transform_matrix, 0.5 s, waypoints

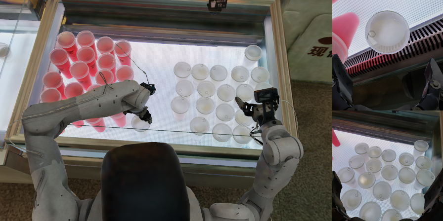R 458 -348 450, 94 24 -25, 25 -97 2, 126. L 427 85 222, 4 -1 -100, -42 -91 -1, 113. Camera -5 -48 1331, 39 1 -92, 6 -100 1
right matrix: 0.242 0.253 0.937 0.458 0.084 -0.967 0.239 -0.348 0.967 0.021 -0.255 0.450; gripper: 0.126
left matrix: 0.905 -0.424 0.040 0.427 -0.424 -0.906 -0.010 0.085 0.040 -0.008 -0.999 0.222; gripper: 0.113

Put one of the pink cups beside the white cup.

left matrix: 0.861 -0.499 0.095 0.562 -0.497 -0.867 -0.049 0.181 0.107 -0.005 -0.994 0.243
